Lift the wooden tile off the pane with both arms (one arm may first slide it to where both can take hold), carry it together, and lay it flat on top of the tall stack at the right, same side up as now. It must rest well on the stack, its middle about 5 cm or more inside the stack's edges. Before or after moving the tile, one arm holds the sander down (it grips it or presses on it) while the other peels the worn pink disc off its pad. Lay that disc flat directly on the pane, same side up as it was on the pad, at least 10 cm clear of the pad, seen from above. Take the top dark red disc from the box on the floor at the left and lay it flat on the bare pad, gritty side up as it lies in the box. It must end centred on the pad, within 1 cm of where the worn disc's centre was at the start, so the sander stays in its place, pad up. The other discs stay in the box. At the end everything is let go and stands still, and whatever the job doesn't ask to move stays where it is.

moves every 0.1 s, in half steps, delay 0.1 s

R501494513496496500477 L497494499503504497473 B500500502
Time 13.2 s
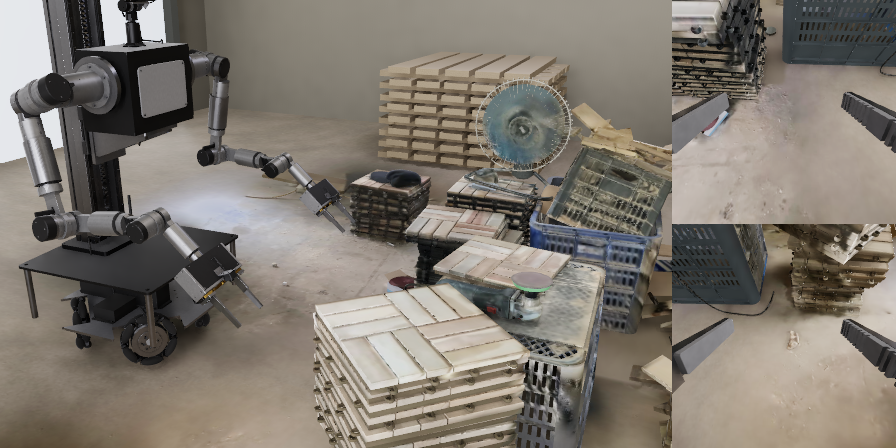C521 R450694598568568474461504408093e330651642 L511704780569567472462500408094e393653835 E500545

R505490528491492499477 L499486503505506491473
R507478560478486500487 L493470503511514485483
R510466587470480499500 L486458503517522478494
R512456609462474498500 L480446504523528471500
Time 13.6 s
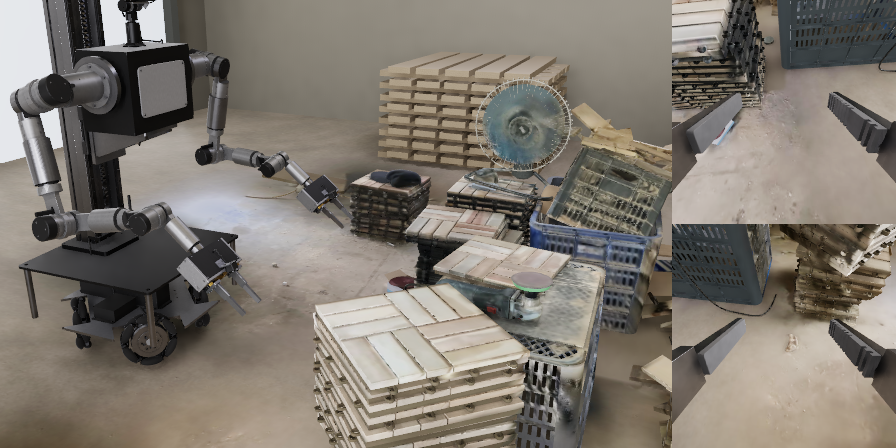C521 R450690606570565471467493406072e328652646 L509699780572562470455510411071e391653839 E500545

R515448621455470497500 L476438504525532466500
R516448630457468496500 L476434504524534464500
R514448628456468498500 L476436504527534465500
R513448627456468498500 L475436502529534465500
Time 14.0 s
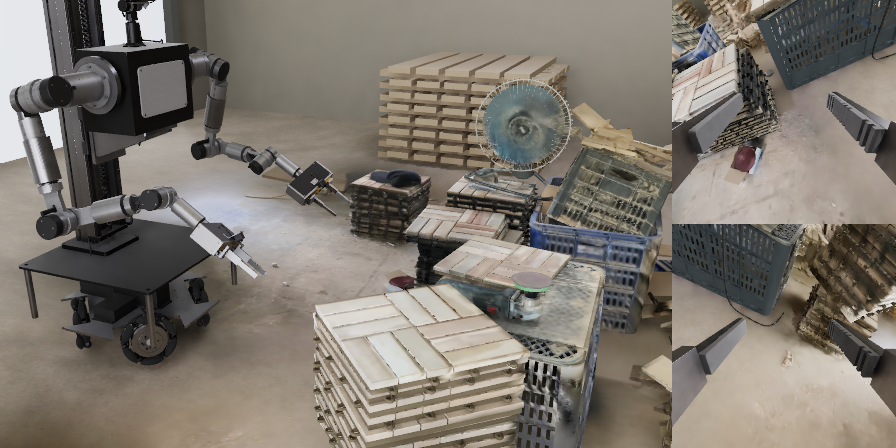C521 R453677635579552468491459409071e323654657 L503684780579548461440543432070e386649854 E500545

R515448626455468497500 L474434500526534463500
R515446628455470497500 L475434502526534463500
R515446628455470497500 L475436502527534465500
R514446628455468497500 L474436500527534465500
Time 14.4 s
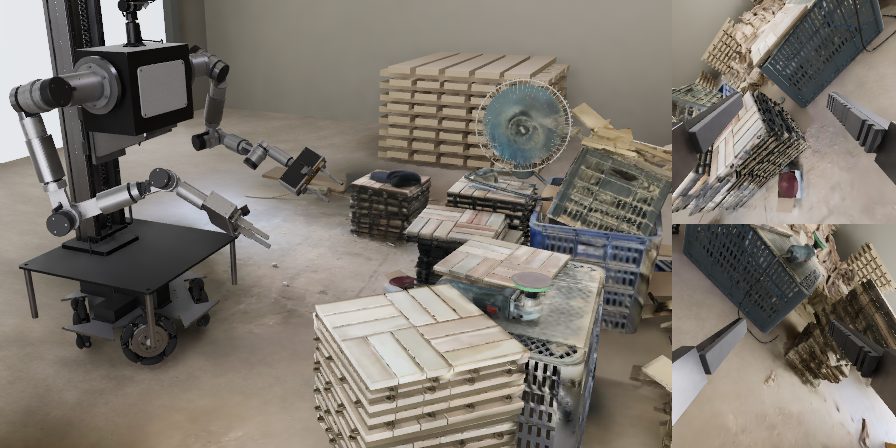C521 R456667658586542471507434425071e323653665 L498671780578537450441568456070e385644867 E500545

R513444627455468497500 L474436500527536465500
R514444628457470496500 L474436500527536465500
R514444628457470496500 L471434499529534465500
R515444626455470497500 L471434499527534465500
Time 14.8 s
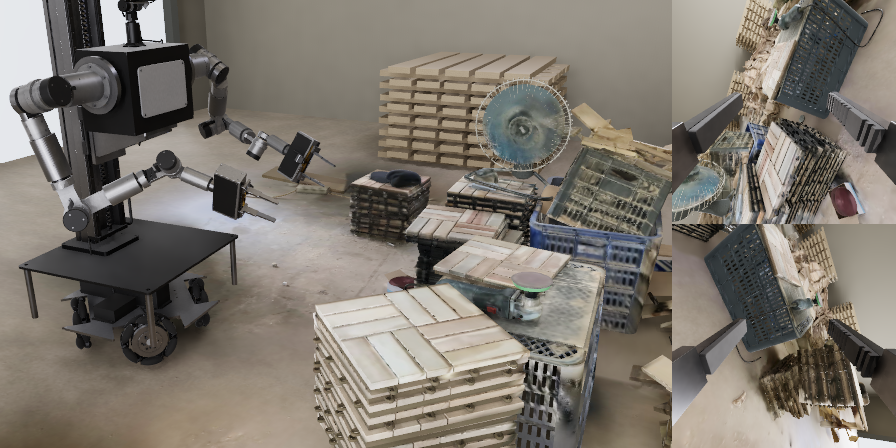C521 R459655686593532481520413454071e327653671 L493657780572528437454588487070e389633882 E500545

R514444628455470497500 L473436498527536465500
R513450616462472496500 L476446499524532469500
R511456601466476497500 L478454498520526475500
R506470569478484498500 L486470497513516484500
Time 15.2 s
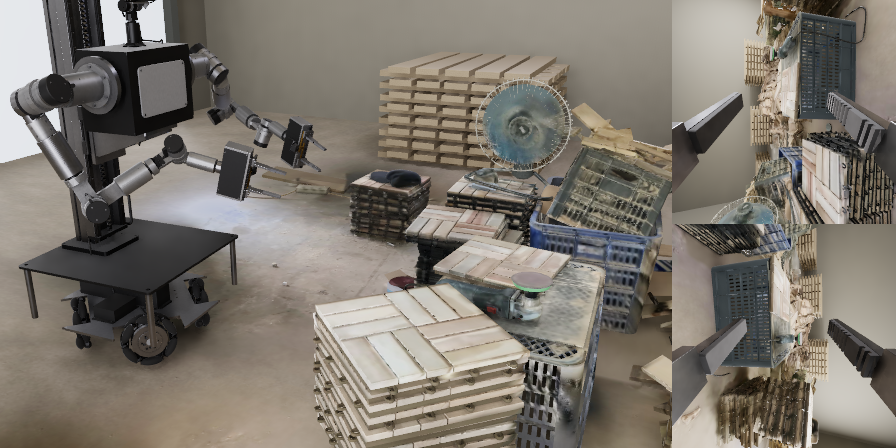C521 R462644714597525493525403491071e335650676 L487643780561524425480597515070e395620894 E500545

R504480542487490499500 L491482499507510491500
R501492519493494499500 L496490500504506494500
R500496506
R502498504
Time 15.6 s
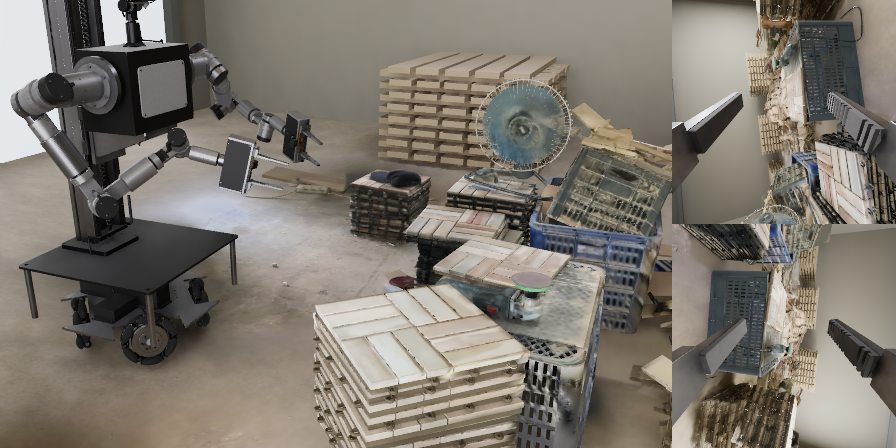C521 R462642719597525496525403497071e339649677 L486640780559524423485597519070e396616896 E500545

R502498504
hold
R500500504
hold
B505500500
B510499501
B514498501
B517498501
B518497501
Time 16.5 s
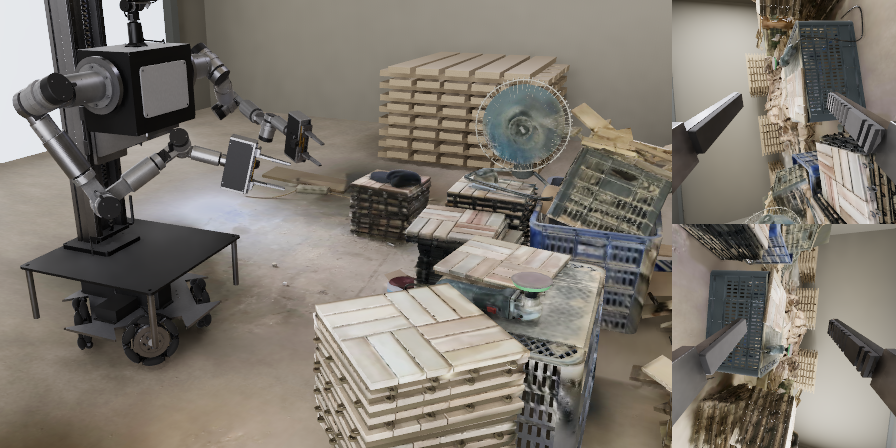C521 R464641718597525497525403498071e341649676 L488640779559524423486597519070e398616895 E500545

B518497501
B518497502
B518497502
B518497501
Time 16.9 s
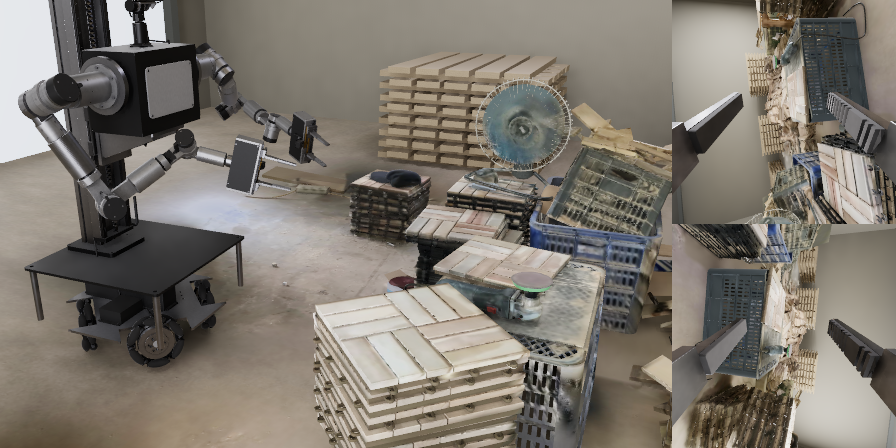C521 R469641716597525497525403498071e345649674 L492640777559524423486597519070e403616893 E500545

B518497501
B518497502
B518497502
B518497502
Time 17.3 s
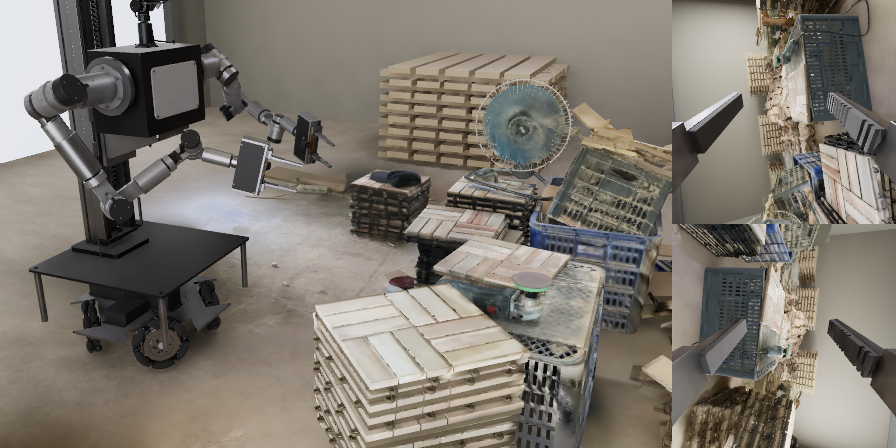C521 R474641714597525497525403498071e351649671 L497640775559524423486597519070e407616890 E500545

B518497501
B518497501
B518497502
B518497502
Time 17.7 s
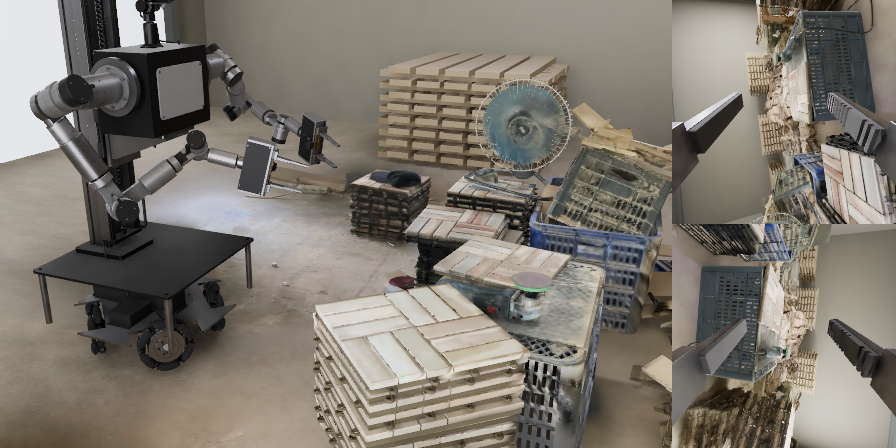C521 R478641712597525497525403498071e355649669 L501640773559524423486597519070e411616888 E500545

B518497502
B518498501
B518498501
B518497501
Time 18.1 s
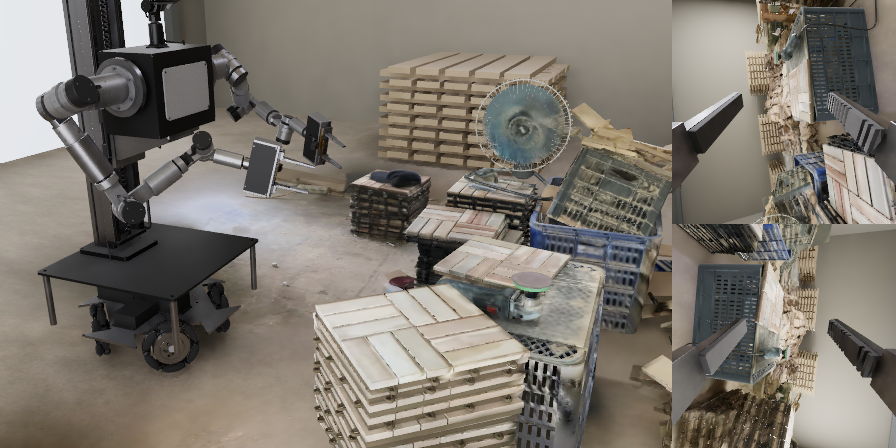C521 R483641710597525498525403498071e360649666 L506640771560524423486597519070e415616886 E500545

B518497501
B518497502
B518497502
B518497502
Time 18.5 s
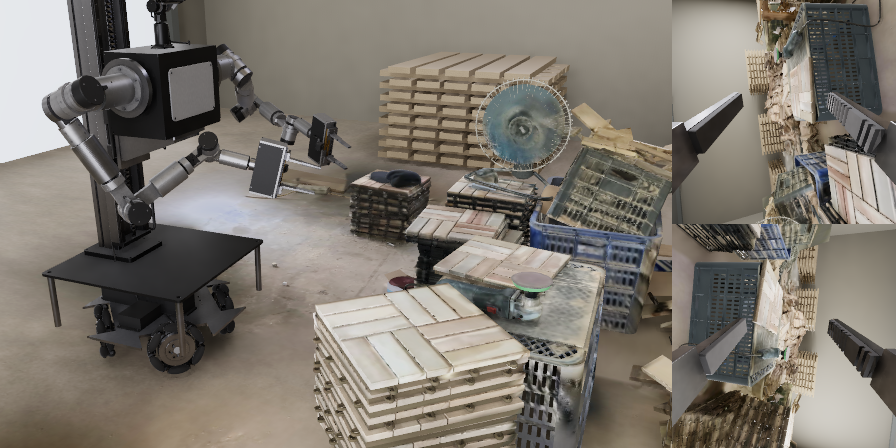C521 R487641708597525498525403498071e364649664 L509640769560524423485597519070e419616884 E500545

B518497501
B518497501
B518497501
B518497501
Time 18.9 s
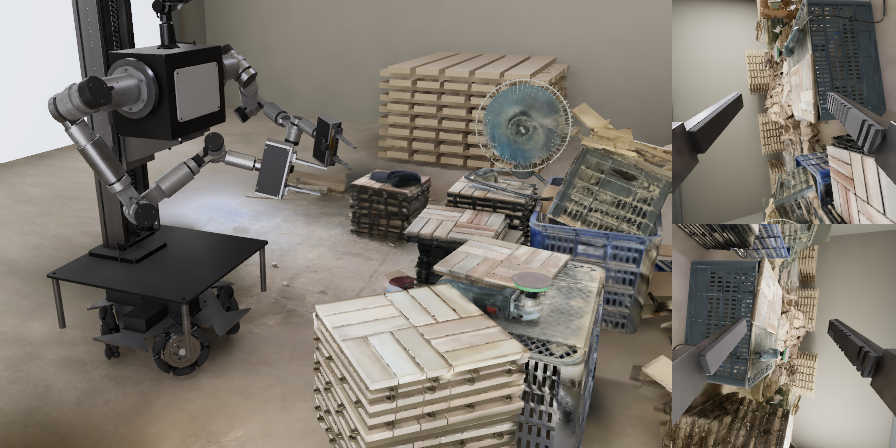C521 R491641706597525498525403498071e369649662 L514640767560524424485597519070e423616882 E500545

B518497502
B518497502
B518497502
B518497502
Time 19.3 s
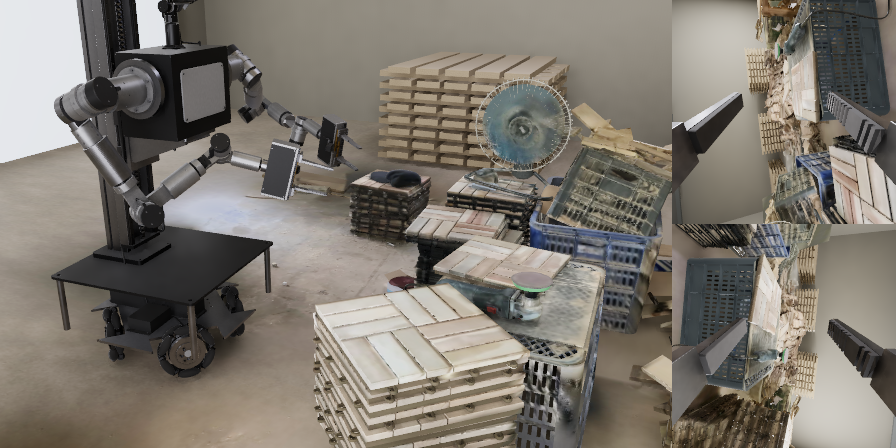C521 R496641704597525498525403498071e373649660 L518640765560524424485597519070e427616880 E500545

B518497501
B518497501
B518497501
B518497502
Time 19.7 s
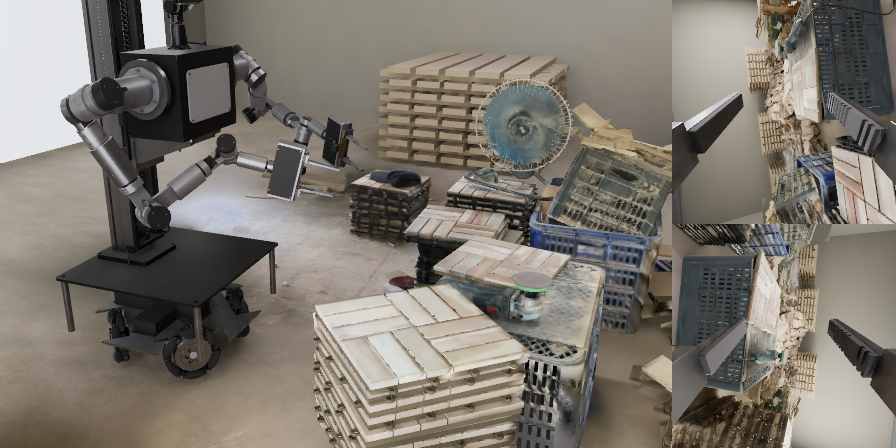C521 R501641702597525499525403498071e379649657 L523640763560524424485597519070e431616877 E500545

B518497502
B518497502
B518497501
B518497501
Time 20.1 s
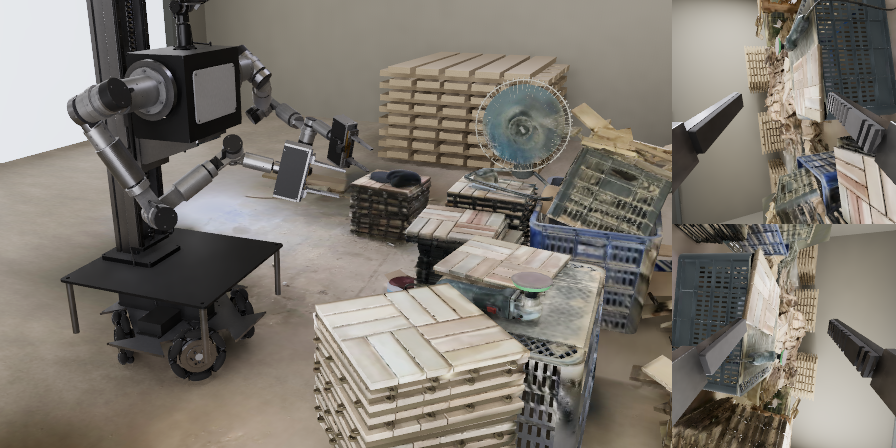C521 R505641700597525499525403498071e383649655 L527640761561524424485597519070e435616875 E500545

B518497501
B518497502
B518497502
B518497502
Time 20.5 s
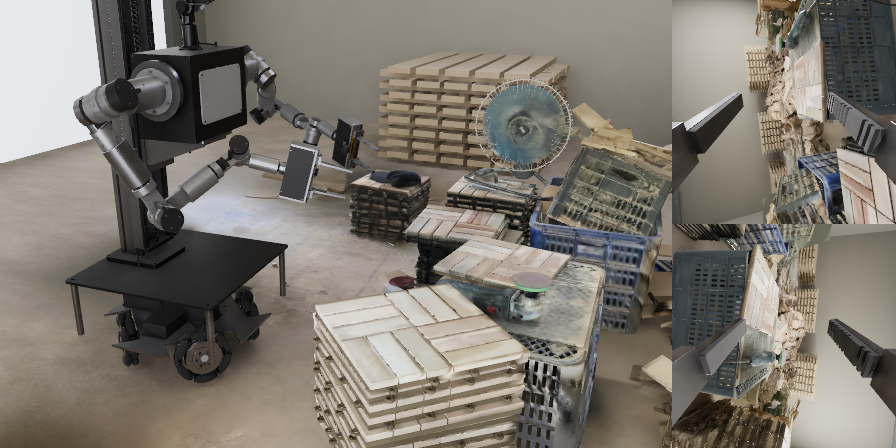C521 R510641698597525499525403498071e388649652 L532640759561524424485597519070e439616873 E500545

B518497501
B518497501
B518497501
B518497502
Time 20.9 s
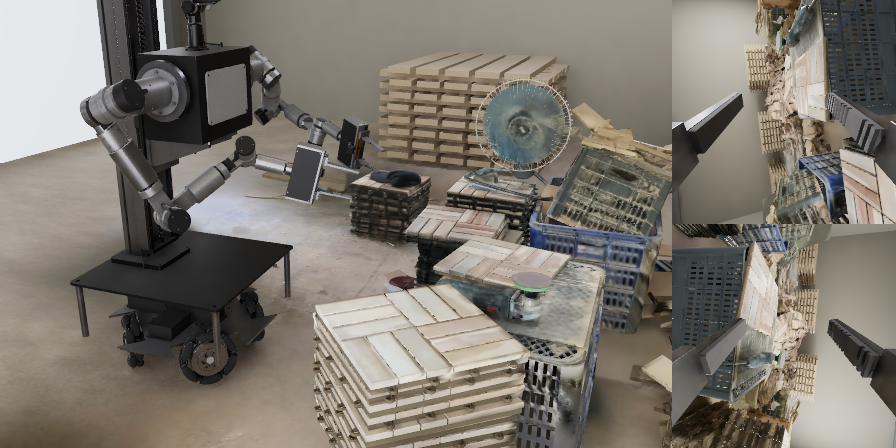C521 R514641696597525500525403498071e392649650 L536640757561524425485597519070e443616871 E500545

B518498502
B518497502
B518497501
B518497501
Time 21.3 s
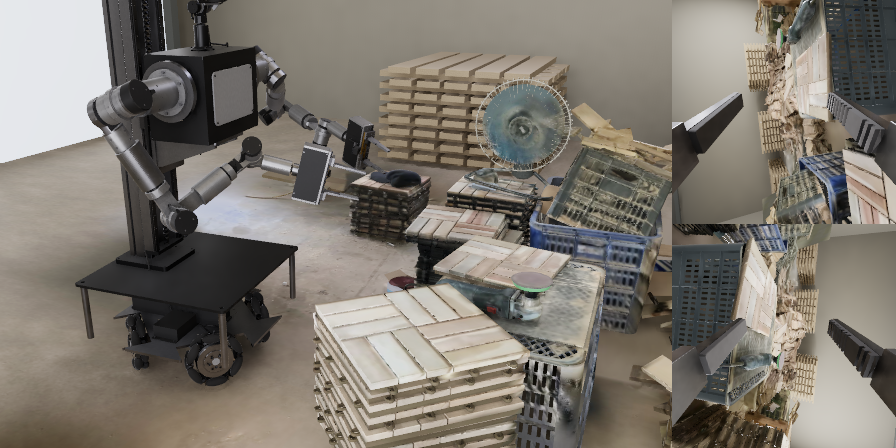C521 R519641694597525500525403499071e397649648 L540640756561524425485597519070e447616869 E500545

B518497501
B518497502
B518497502
B518497502
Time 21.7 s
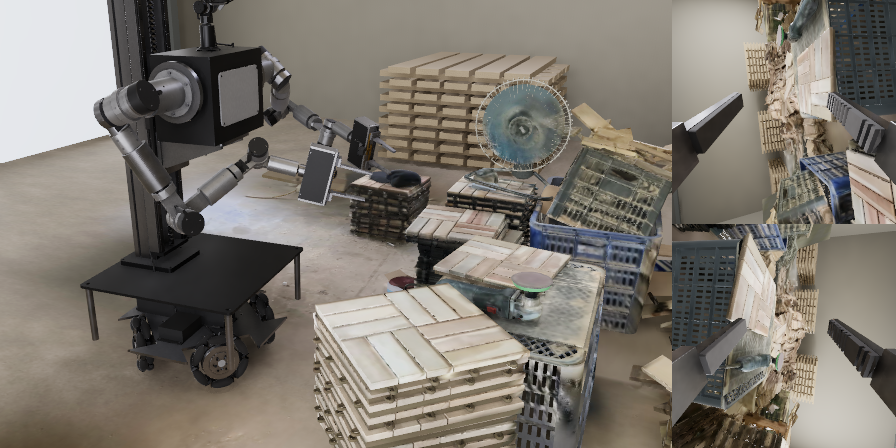C521 R524641692597525500525403499071e402649646 L545640754562524425485597519070e451616867 E500545

B518497501
B518497501
B518497501
B518497502
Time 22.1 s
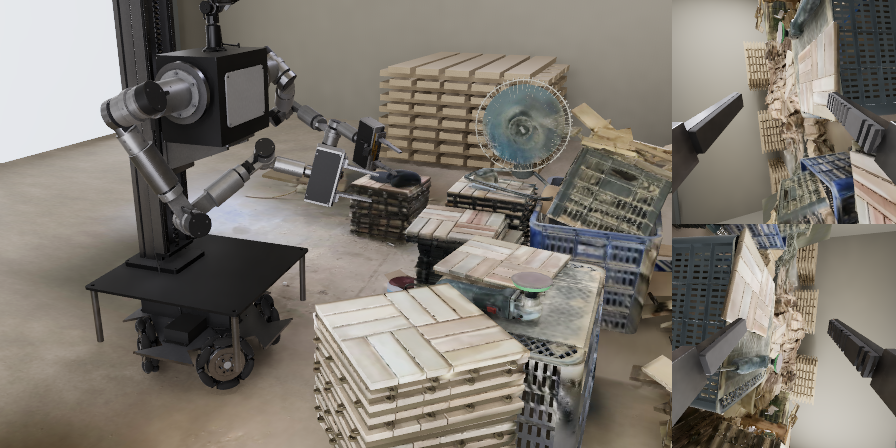C521 R528641690597525500525403499071e406649644 L549640752562524425485597519070e455616865 E500545

B518497502
B518497501
B518497501
B518497502
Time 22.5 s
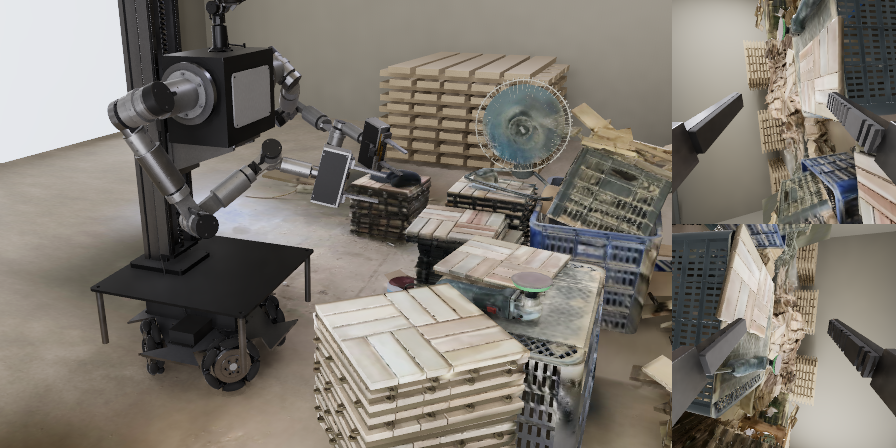C521 R532641688597525501525403499071e411649641 L553640750562524425485597519070e459616863 E500545

B518497502
B518497502
B518497501
B518497501
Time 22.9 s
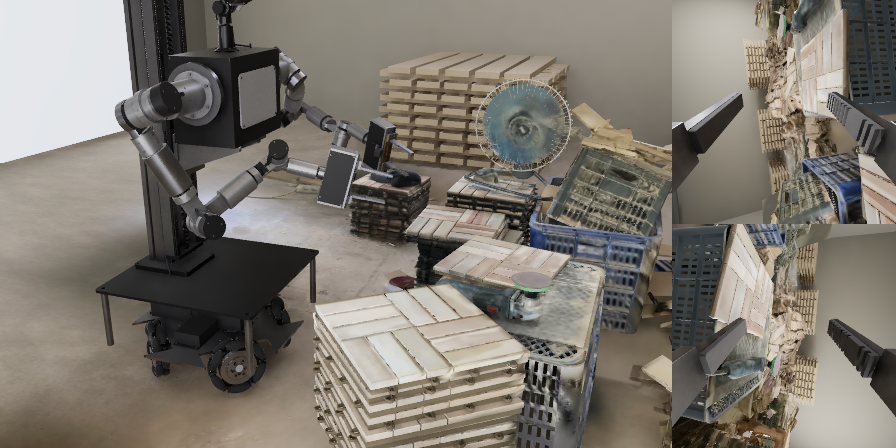C521 R537641686597525501525403499071e416649639 L558640748562524425485597519070e464616860 E500545

B518497501
B518497502
B518497502
B518497502
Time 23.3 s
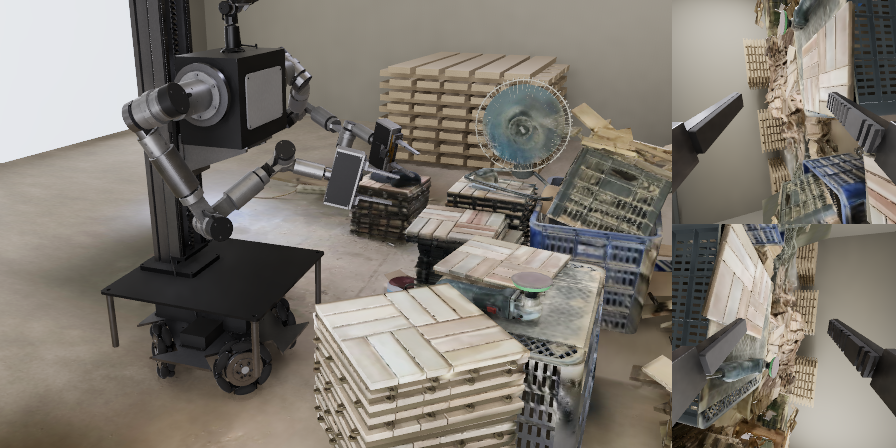C521 R542641685597525501525403499071e420649637 L562640746562524426485597519070e467616858 E500545

B518497501
B518497501
B518498501
B518498502
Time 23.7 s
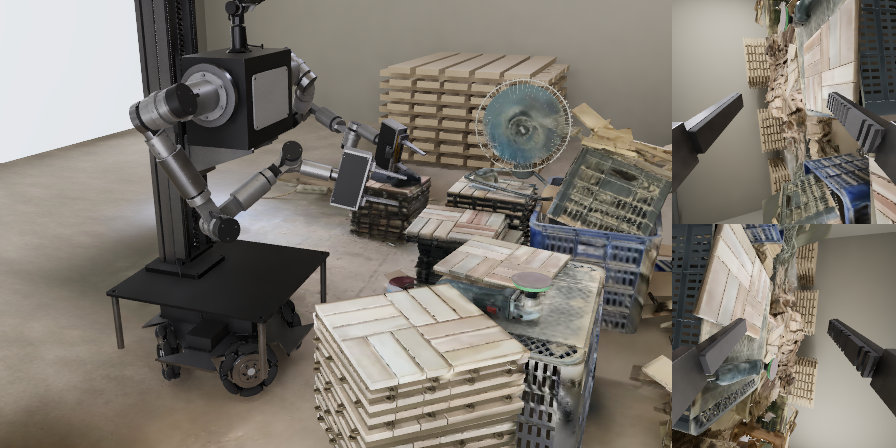C521 R546641683597525502525403499071e425649635 L566640745563524426485597519070e471616856 E500545

B518497502
B518497502
B513497501
B509498500
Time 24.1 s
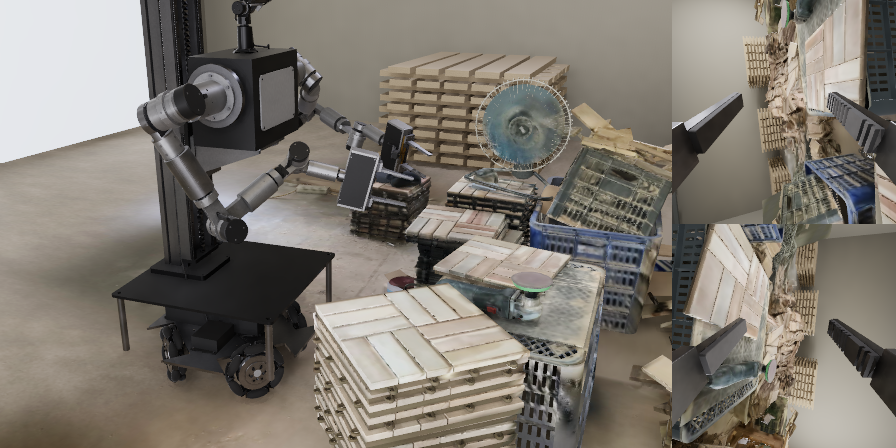C521 R551641681597525502525403499071e430649633 L571640743563524426485597519070e475616855 E500545

hold
hold
hold
hold
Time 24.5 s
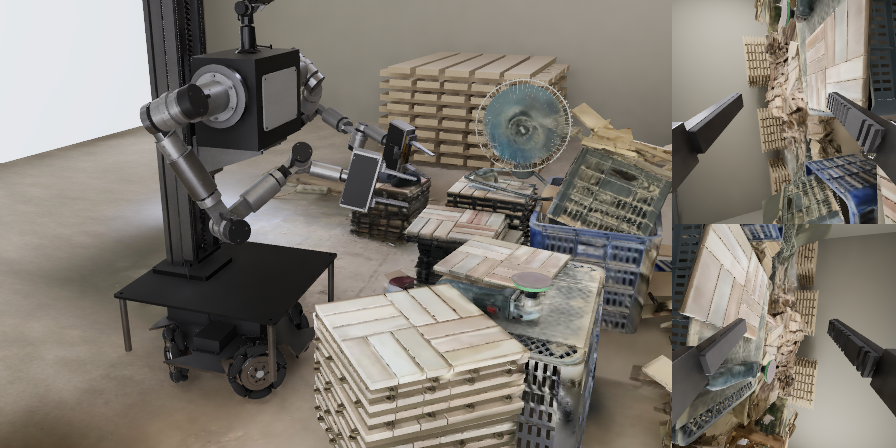C521 R552641680597525502525403499071e431650632 L572640742563524426485597519070e477616854 E500545

hold
R500514500e501512502 L500514500e500514500
R500528500e501526502 L500528500e500528500
R500534500e501534502 L500536500e500534500
R500536500e501536502 L500536500e503534501
R500536500e503536501 L500536500e503534501
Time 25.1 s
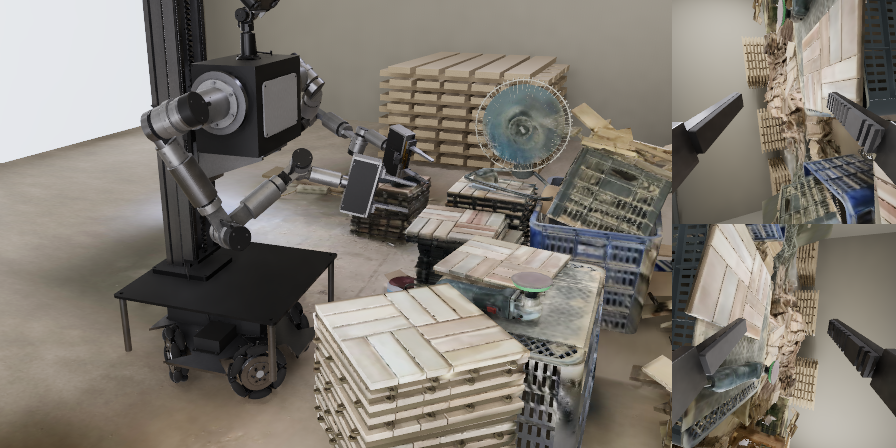C521 R552647680597525502525403499071e431655632 L572646742563524426485597519070e477621854 E500545

R500536500e503534501 L500536500e500534500
R500536500e501534502 L500534500e500534500
R500534500e501534502 L500536500e500534500
R500534500e503534501 L500536500e500536500
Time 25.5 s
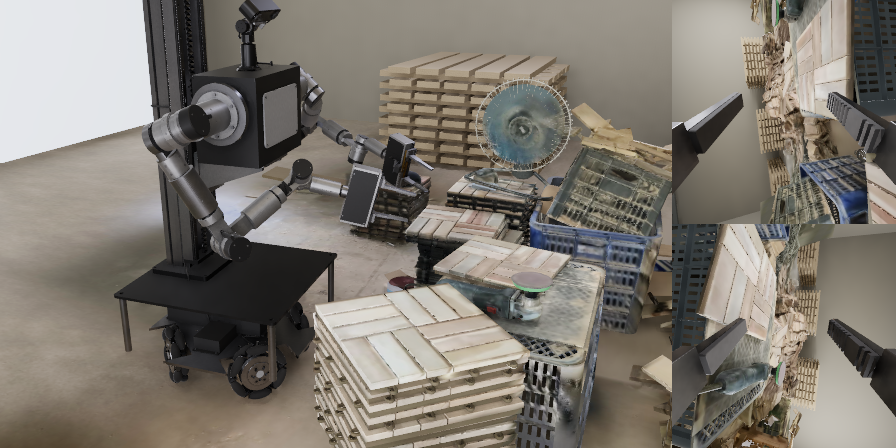C521 R552653680597525502525403499071e431661632 L572652742563524426485597519070e477628854 E500545

R500536500e503534501 L500536500e503534501
R500536500e501534502 L500536500e500534500
R500536500e501534502 L500536500e500534500
R500536500e503534501 L500536500e500534500
